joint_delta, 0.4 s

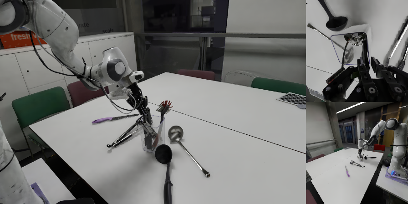R joints -5 8 5 -131 -31 150 18, 587 -33 196, 25 -26 -93, -9 95 -29, 24. Camera 28 -656 639, 65 64 -42, 68 -73 -6

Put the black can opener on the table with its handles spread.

R495511502508488506509476
